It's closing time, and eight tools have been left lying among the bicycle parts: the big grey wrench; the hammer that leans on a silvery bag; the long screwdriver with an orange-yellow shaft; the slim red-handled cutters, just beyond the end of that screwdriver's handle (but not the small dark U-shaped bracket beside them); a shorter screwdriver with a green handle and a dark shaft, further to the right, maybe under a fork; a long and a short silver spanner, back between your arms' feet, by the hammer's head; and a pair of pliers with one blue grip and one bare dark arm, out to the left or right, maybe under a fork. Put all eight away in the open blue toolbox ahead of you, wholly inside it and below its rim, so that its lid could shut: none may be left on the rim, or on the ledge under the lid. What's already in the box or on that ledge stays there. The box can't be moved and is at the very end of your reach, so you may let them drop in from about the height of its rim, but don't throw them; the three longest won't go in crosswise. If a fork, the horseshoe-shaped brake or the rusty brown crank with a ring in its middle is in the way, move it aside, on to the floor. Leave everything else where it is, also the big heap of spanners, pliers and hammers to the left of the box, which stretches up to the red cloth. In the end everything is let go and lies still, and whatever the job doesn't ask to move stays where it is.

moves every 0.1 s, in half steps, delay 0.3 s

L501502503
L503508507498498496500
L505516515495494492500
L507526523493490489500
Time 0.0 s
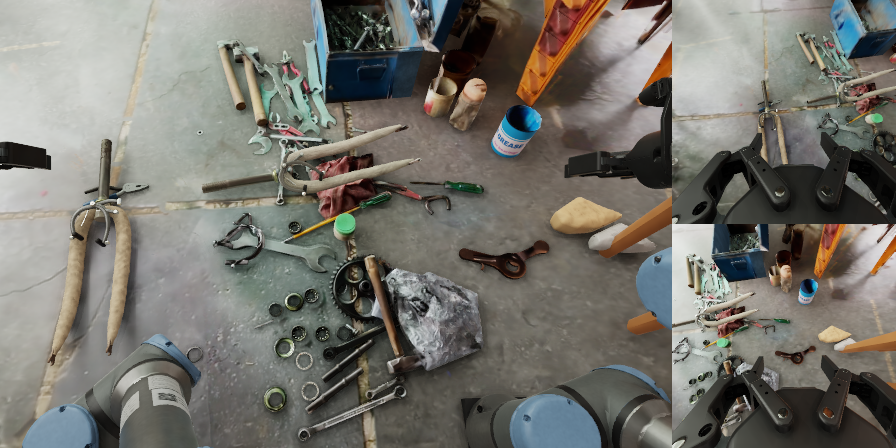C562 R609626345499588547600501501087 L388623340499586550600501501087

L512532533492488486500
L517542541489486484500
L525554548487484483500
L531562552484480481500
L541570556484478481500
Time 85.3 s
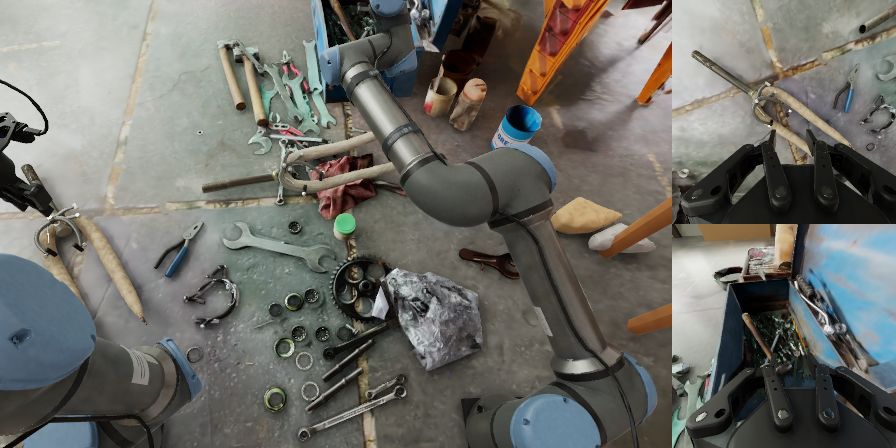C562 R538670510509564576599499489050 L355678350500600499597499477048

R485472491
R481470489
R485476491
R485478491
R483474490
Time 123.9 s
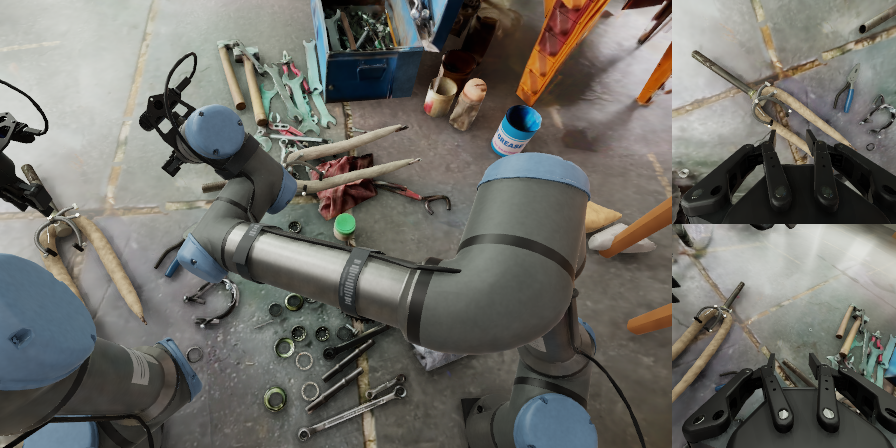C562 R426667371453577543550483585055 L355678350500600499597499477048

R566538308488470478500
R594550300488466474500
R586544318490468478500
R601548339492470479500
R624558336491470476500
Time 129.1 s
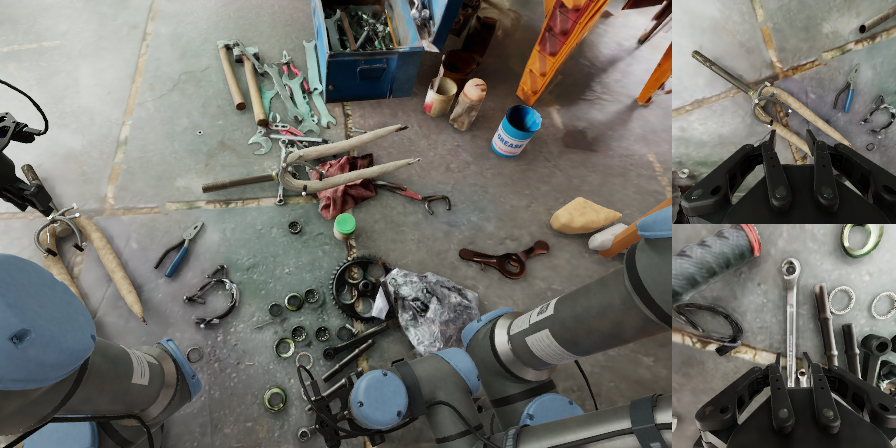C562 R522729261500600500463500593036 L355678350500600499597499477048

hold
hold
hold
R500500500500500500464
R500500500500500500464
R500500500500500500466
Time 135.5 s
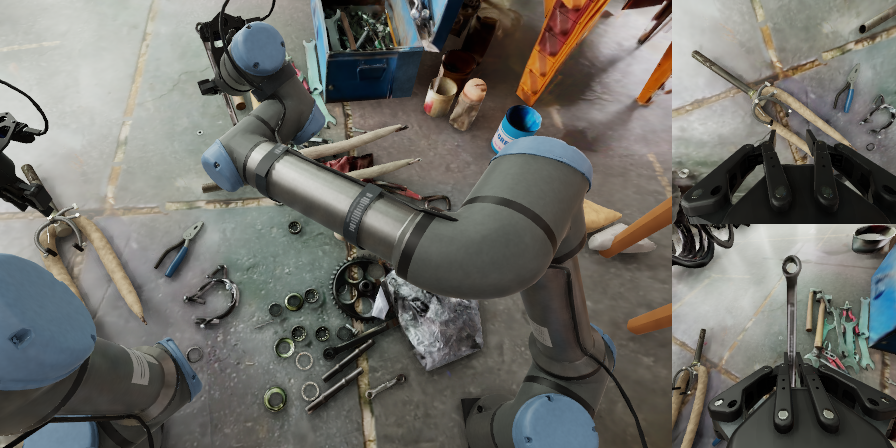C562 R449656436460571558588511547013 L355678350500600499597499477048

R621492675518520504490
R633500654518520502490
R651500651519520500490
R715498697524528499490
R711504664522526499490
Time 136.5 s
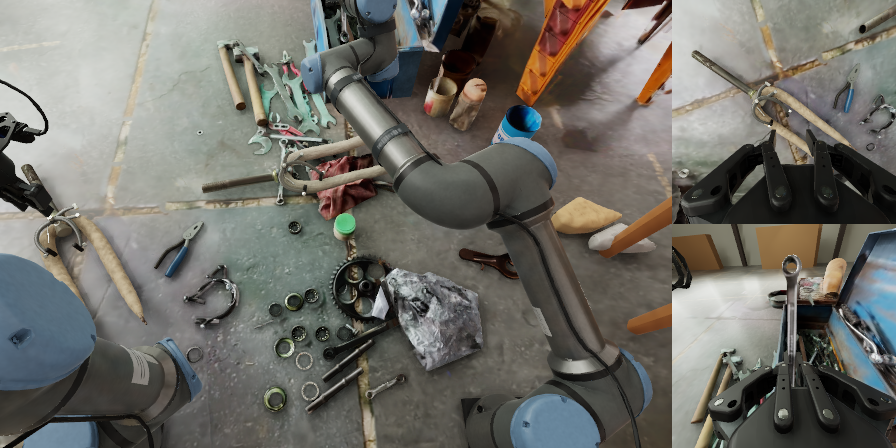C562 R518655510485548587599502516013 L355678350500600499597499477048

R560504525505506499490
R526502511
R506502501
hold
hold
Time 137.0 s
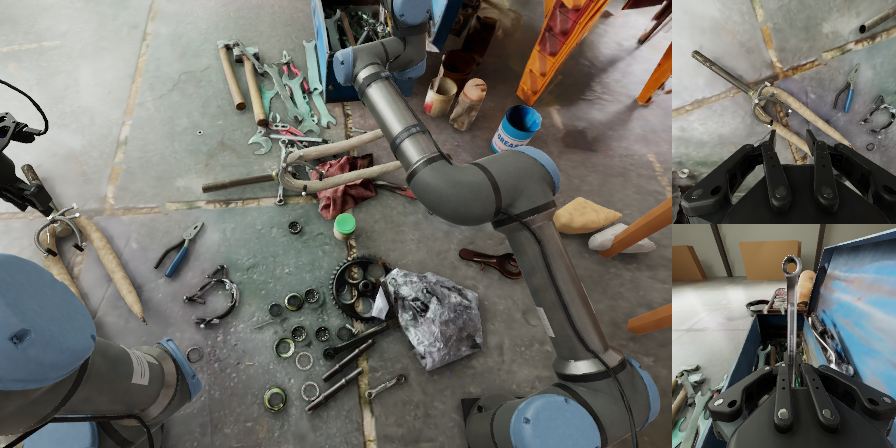C562 R539656519492543590600499509013 L355678350500600499597499477048

R500494500
R500494500
R500494500
hold
R499548509
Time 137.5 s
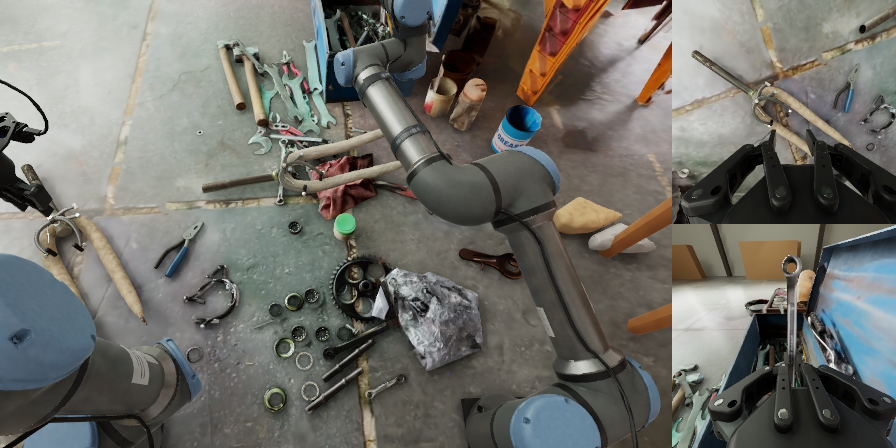C562 R539657519492543590600499509013 L355678350500600499597499477048

R497638520
R497680520
R500626512
R501546503
R502508501
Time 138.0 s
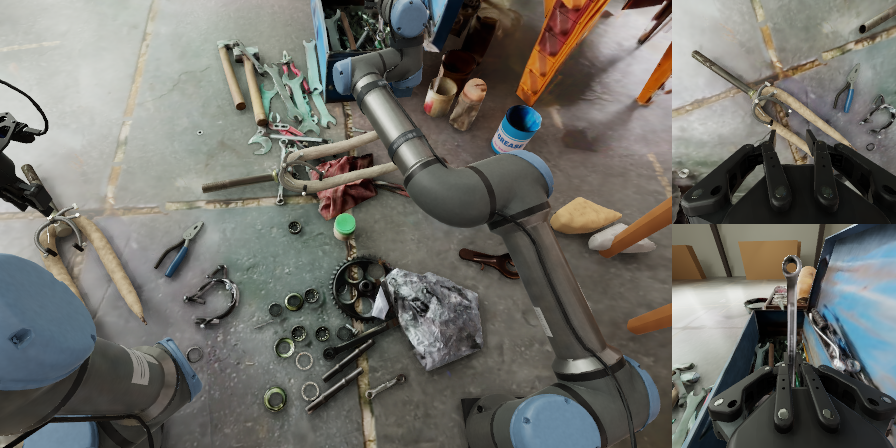C562 R538674521492542590600499509013 L355678350500600499597499477048

R502510501
R502508501
R500506500
R500506500
R500506500
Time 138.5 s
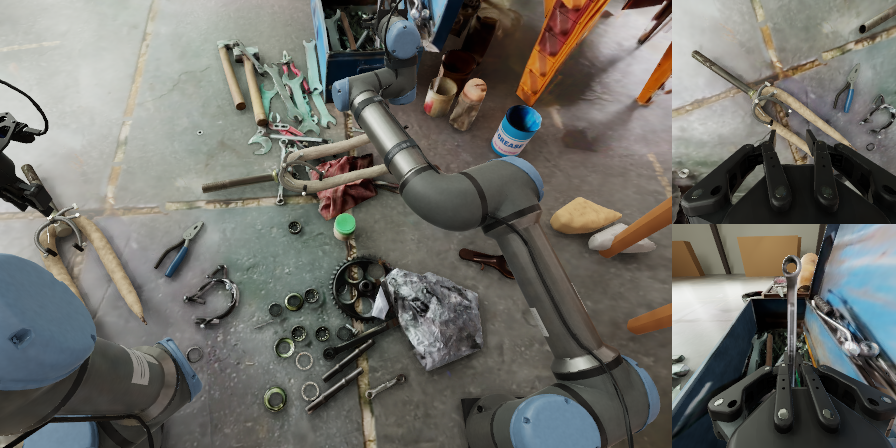C562 R538679522492542590600500509013 L355678350500600499597499477048

hold
hold
hold
R500502500500500500537
R500500500500500500537
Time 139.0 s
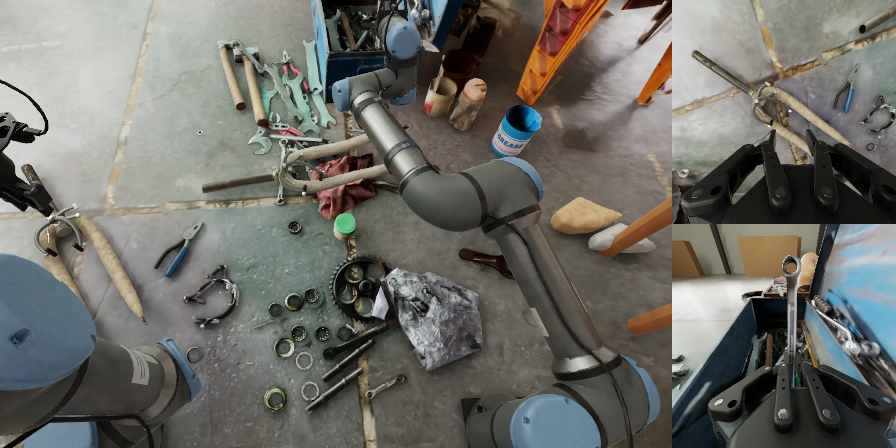C562 R538680522492542590600499509013 L355678350500600499597499477048

R500498500500500500537
R500498500500500500526
R501486498500500500514
R499474497
R500464496
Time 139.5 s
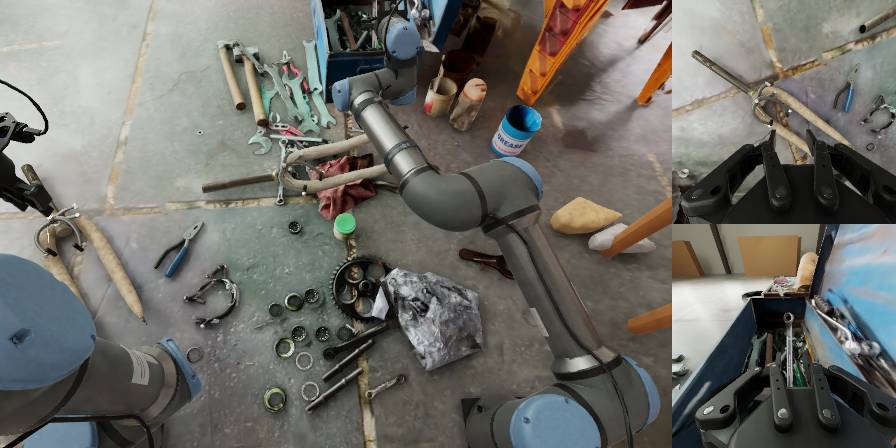C562 R538680522492543590600499509047 L355678350500600499597499477048

R499468497
R499468497
R499466497
R500458496
R500464496
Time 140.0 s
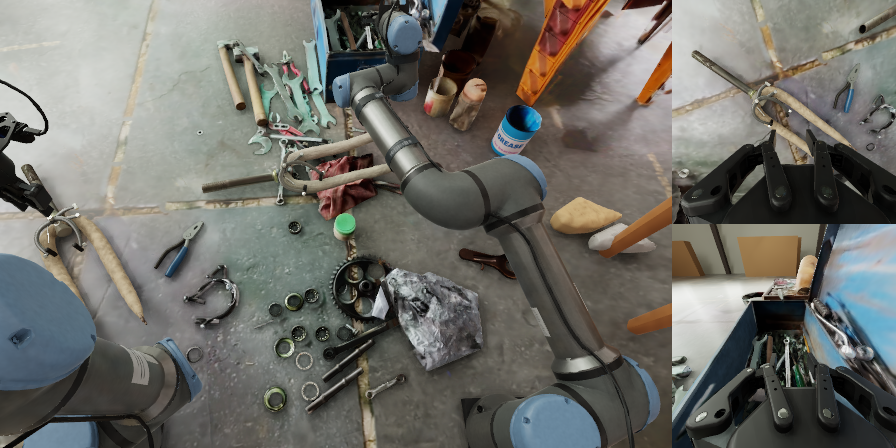C562 R539676521492543590600499509050 L355678350500600499597499477048

R500468496
R499466497
R498460496
R498464496
R499464495
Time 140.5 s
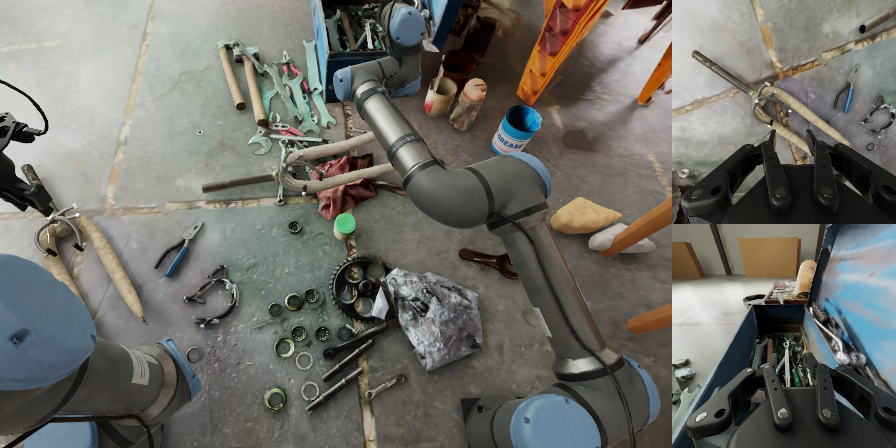C562 R539669520492543590600499509050 L355678350500600499597499477048

R499464495
R499460495
R498466496
R498476499
R498486499
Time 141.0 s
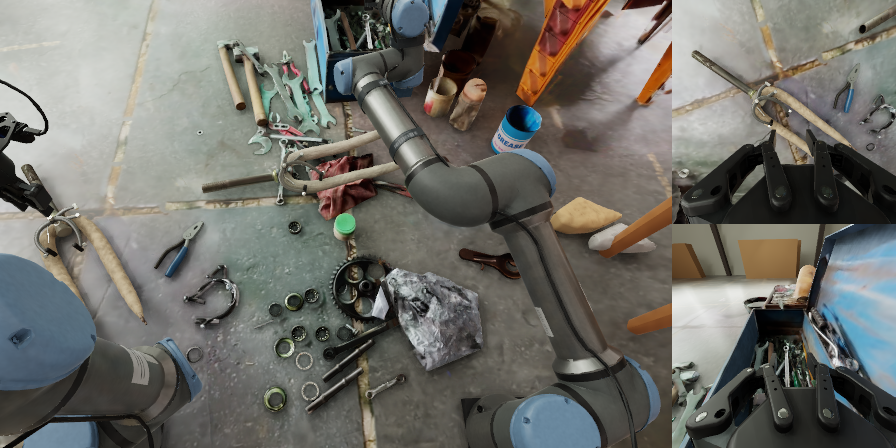C562 R539663519492543590600499509050 L355678350500600499597499477048

R498492499
hold
R498492499
R498492499
R498494499
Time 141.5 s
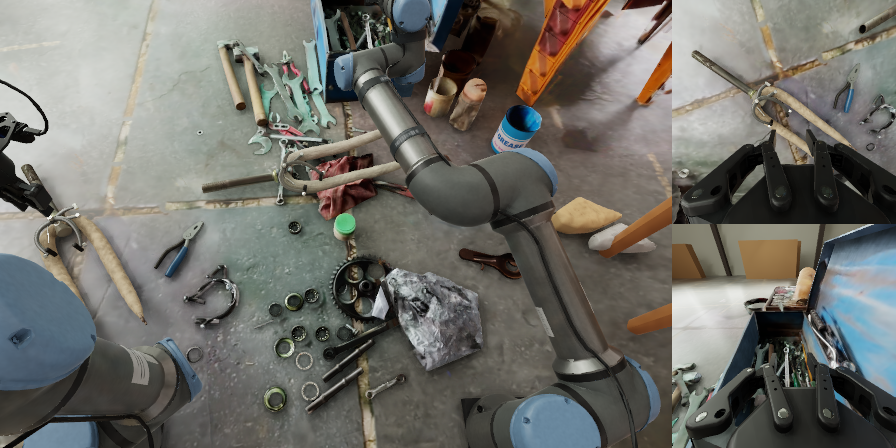C562 R539661519492543590600499509050 L355678350500600499597499477048

R498496499
hold
hold
hold
hold
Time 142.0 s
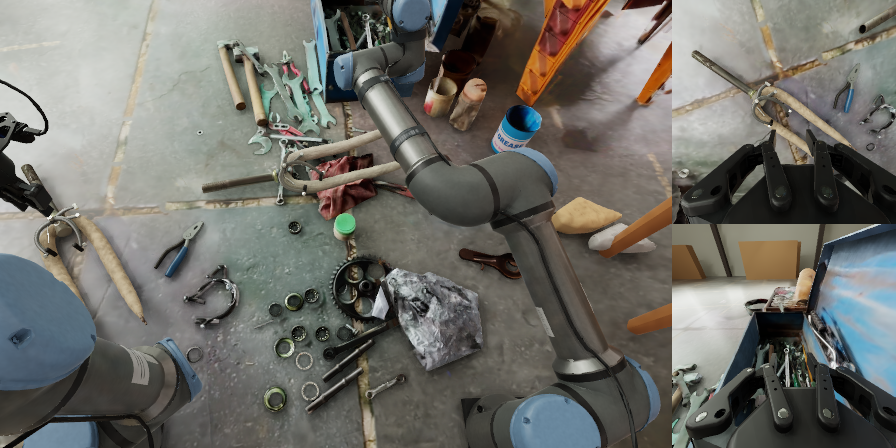C562 R539660519492542590600499509050 L355678350500600499597499477048

R489504498499500502500
R458512488494498506500
R413528473487496511500
R365544453476494516500
R325556430470492519500
R294566404463492522500
R271578376458494523500
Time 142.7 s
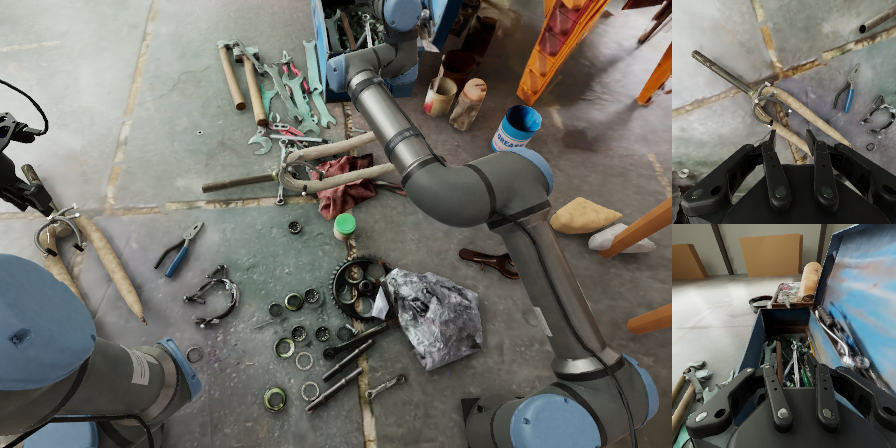C562 R526664515488548587599506511050 L355678350500600499597499477048

R261584347451496522500
R255586317446498519500
R345556374466500510500
R348556358463502508500
R343564324457506504500
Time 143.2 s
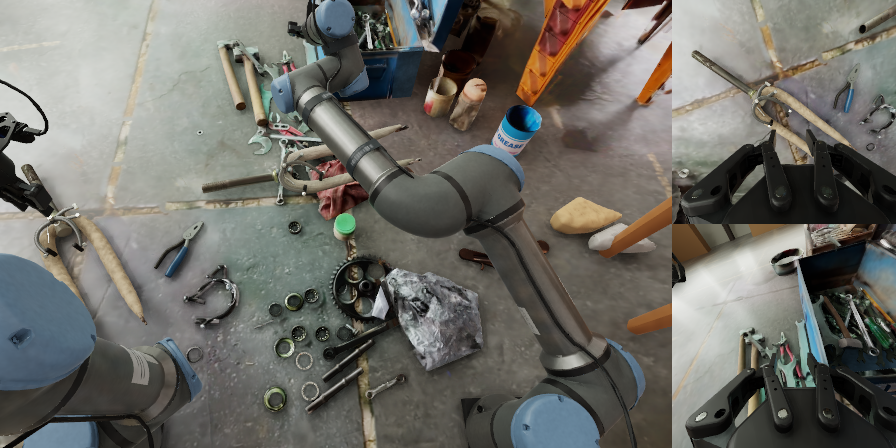C562 R475681486475571565596526509050 L355678350500600499597499477048

R360554342462504505500
R376552330464508501500
R378556305460510497500
R392548324464510497500
R409542323467510492500
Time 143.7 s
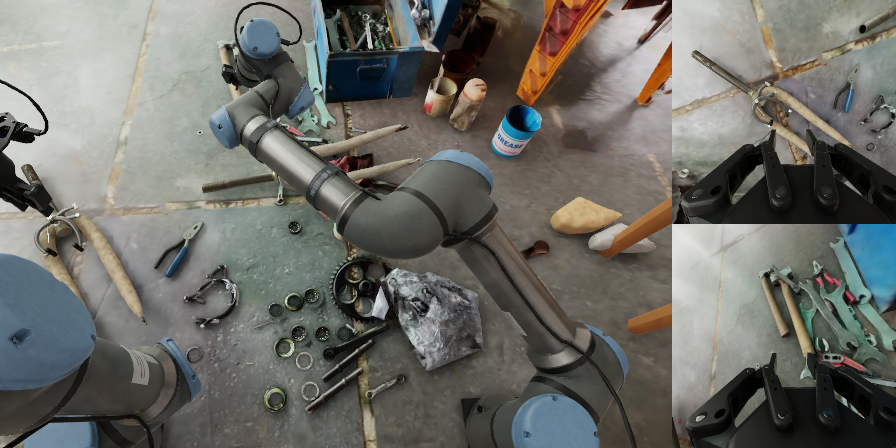C562 R446693454473585545595531498050 L355678350500600499597499477048

R420542305467512489500
R401552236457518483500
R428544254462518481500
R452534280470518480500
R469528310477516481500
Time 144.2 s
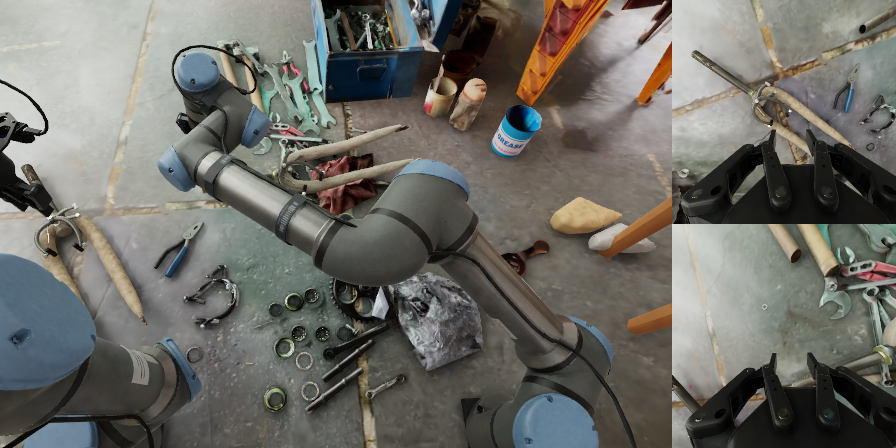C562 R421705405483597518596520480050 L355678350500600499597499477048

R483520344481514481500
R491514384486510484500
R496506430492506490500
R497500470
R500500493
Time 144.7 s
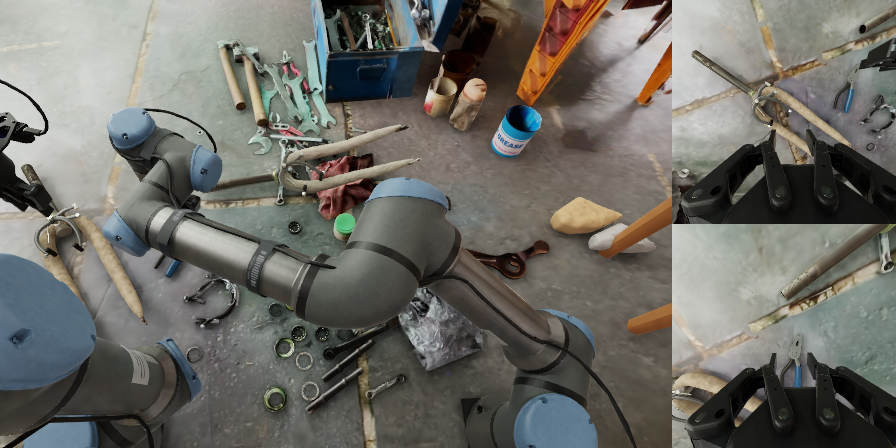C562 R413711364499600501594501466050 L355678350500600499597499477048

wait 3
R499514497
R499526497
R500536496
R499528497
R499528497
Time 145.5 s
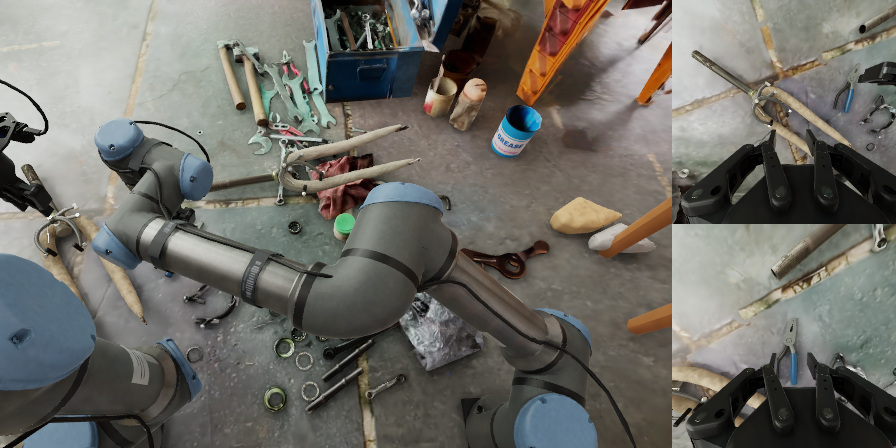C562 R413712360500600500594500465050 L355678350500600499597499477048

R499528497
R499532497
R501528498
R501528498
R501526498
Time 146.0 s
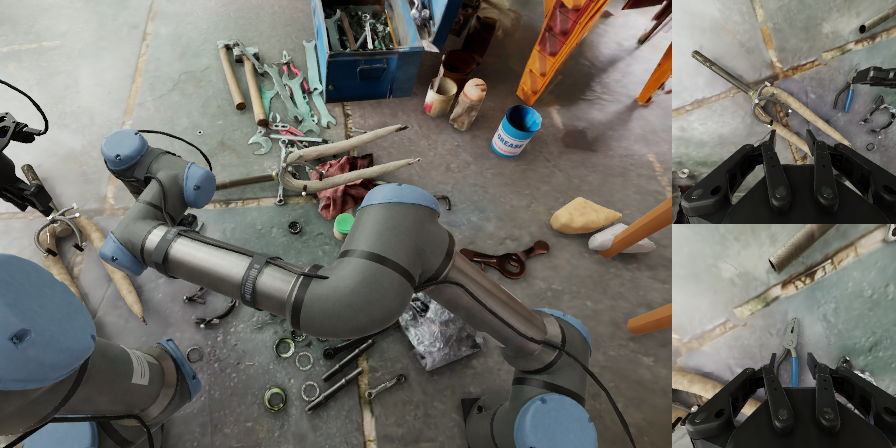C562 R413718359500600500594500465050 L355678350500600499597499477048

R501524498
R500522500
R501520498
R500520500
R501516498
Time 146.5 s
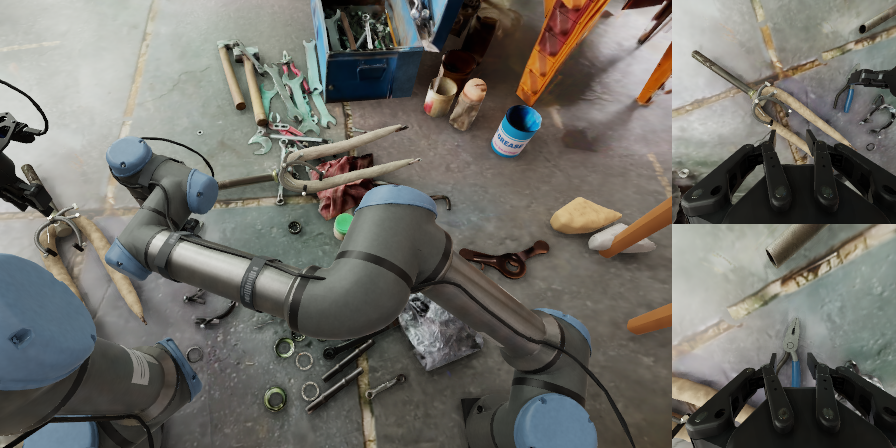C562 R413722359500600500594500465050 L355678350500600499597499477048

R500516500
R501514498
R500514500
R501512498
R500512500
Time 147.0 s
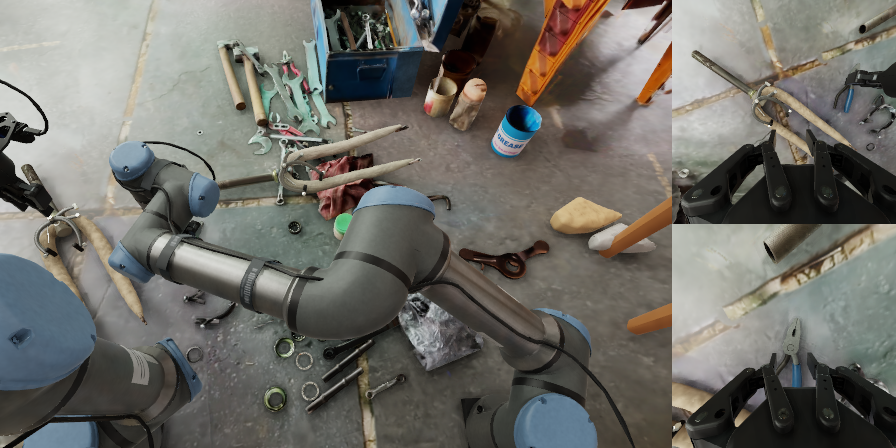C562 R413725359500600500594500465050 L355678350500600499597499477048

R500510500
R500510500
R500510500
R500510500
R503512499
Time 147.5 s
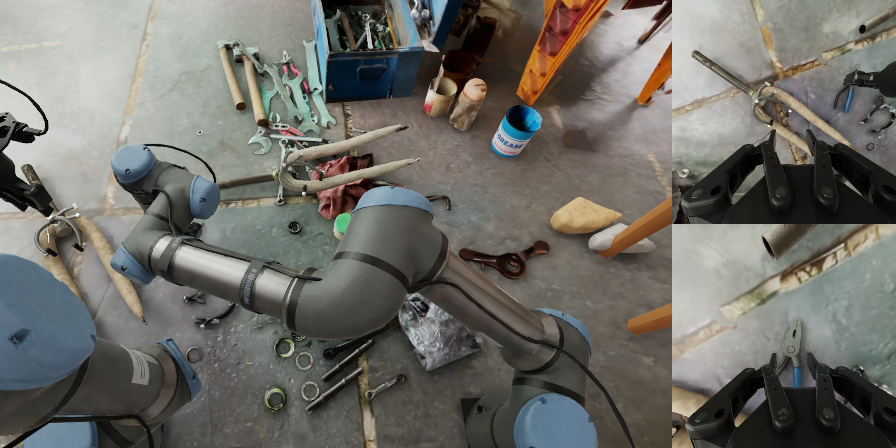C562 R413726359500600500594500465050 L355678350500600499597499477048

R503512499
R501512498
R500508500
R500510500
R500510500
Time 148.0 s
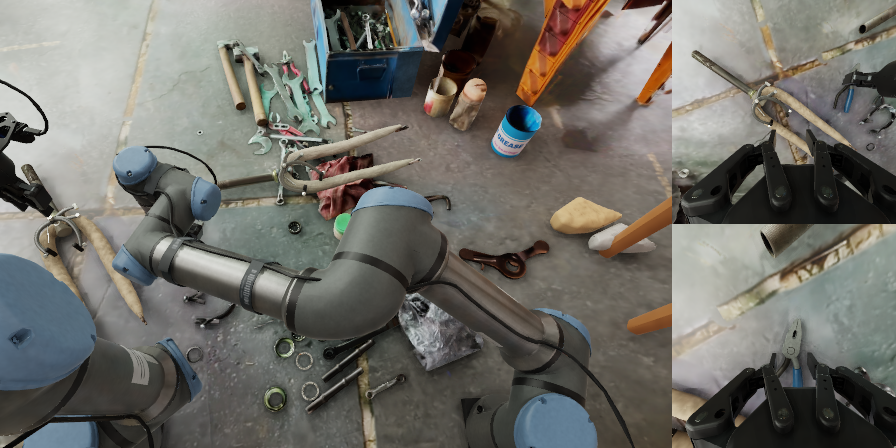C562 R413728359500600500594500465050 L355678350500600499597499477048

R500510500
R500508500
R503506499
R501506498
R503504499
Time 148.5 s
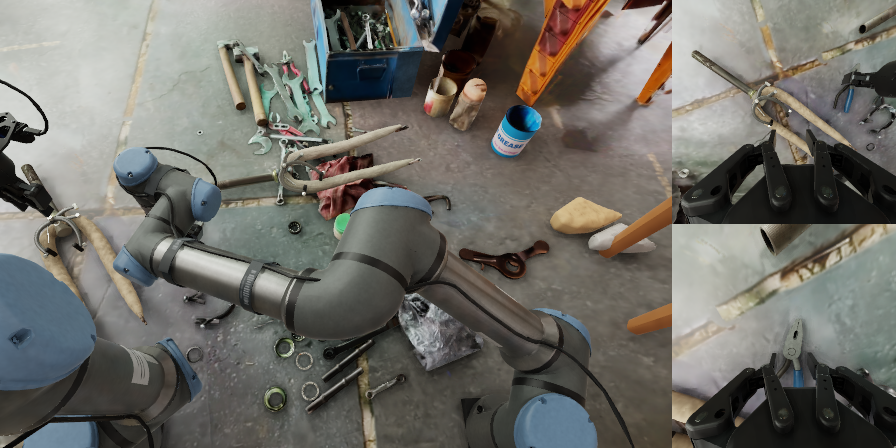C562 R413729359500600500594500465050 L355678350500600499597499477048

hold
hold
R500502500500500500460
R500502500500500500460
R500502500500500500460
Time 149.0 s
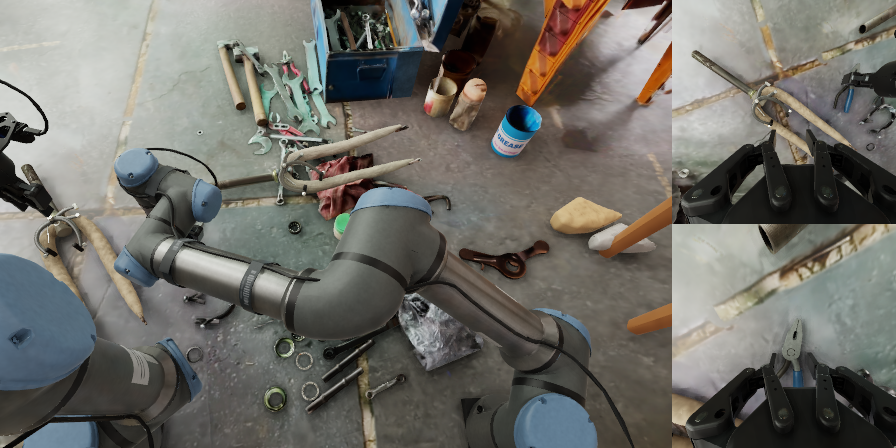C562 R413729359501600500594499465050 L355678350500600499597499477048

R500502500500500500467
R500502500500500500473
R500502500500500500473
R500502500500500500473
hold
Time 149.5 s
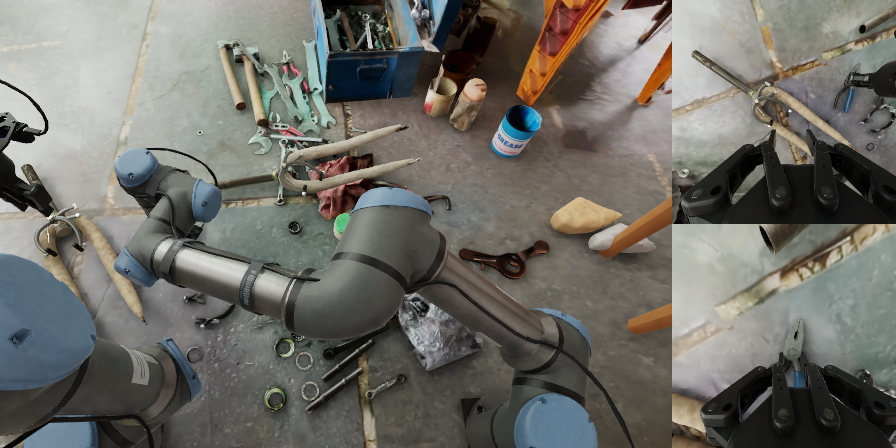C562 R413729359500600500594500465027 L355678350500600499597499477048

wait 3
R500490500
R500478500
R500466500
R497464501
R497464501
R499464502
R497458501
R497466501
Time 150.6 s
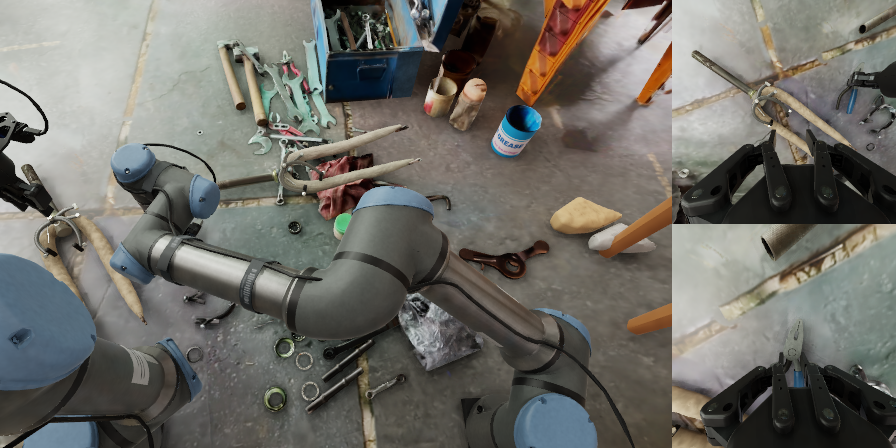C562 R413725359501600499594499465027 L355678350500600499597499477048

R497466501
R497466501
R497458501
R497466501
R497466501
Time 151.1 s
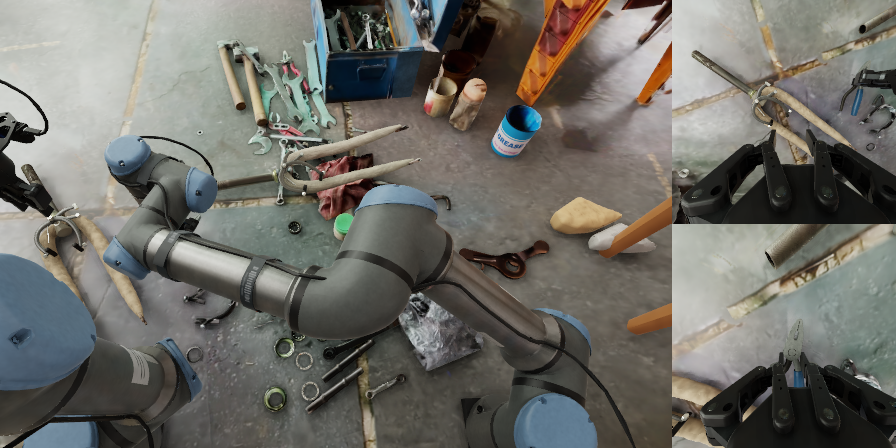C562 R413719359501600499594499465027 L355678350500600499597499477048

R497466501
R497458501
R499466502
R499478502
R499488502
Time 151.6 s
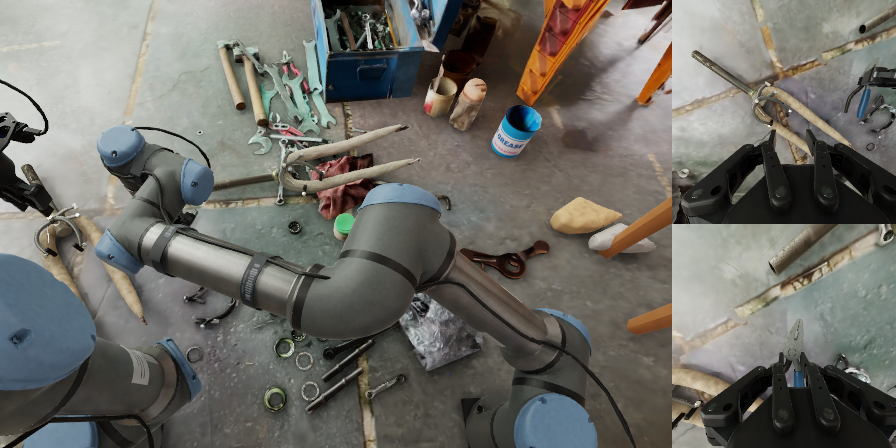C562 R413712359501600499594499465027 L355678350500600499597499477048

R497492501
R497492501
R497492501
R500492500
R500494500
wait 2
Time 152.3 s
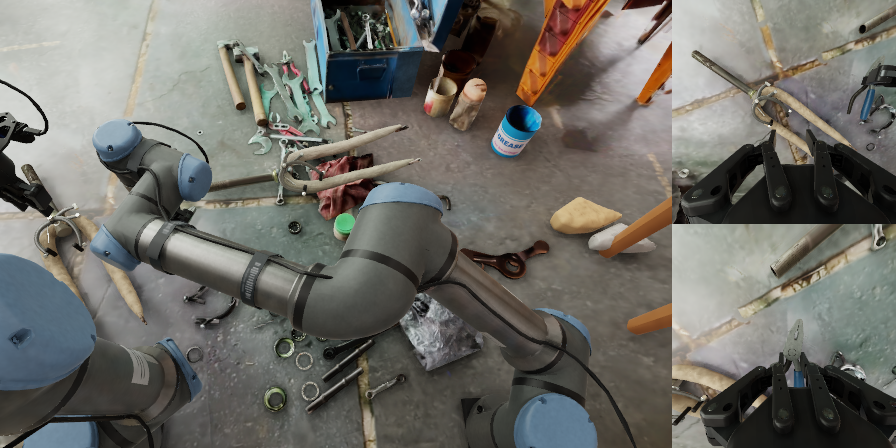C562 R413710359501600500594499465027 L355678350500600499597499477048

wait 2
R500498512502498501490
R497494543504496505490
R499484593511492509490
R506478644517490515490
R516466688525486517490
R534456727531486519490
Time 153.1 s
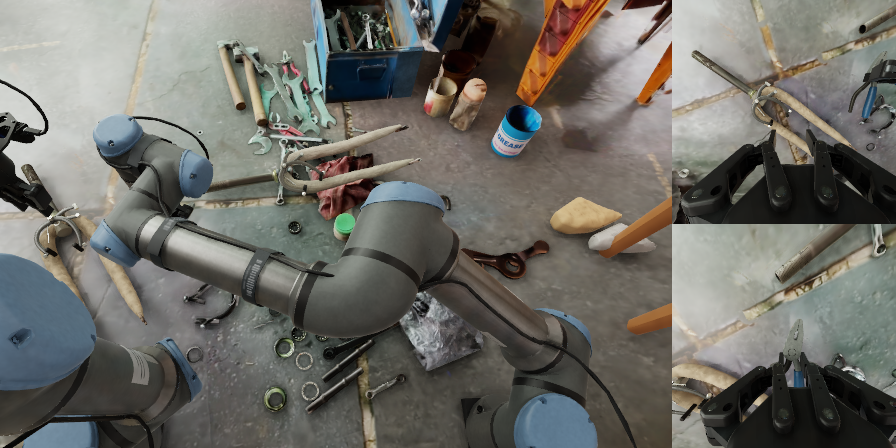C562 R412708366497600502594503467027 L355678350500600499597499477048

R557442760536484517490
R587430783543484514490
R566454688530490509490
R590450691534490506490
R624436712540490503490
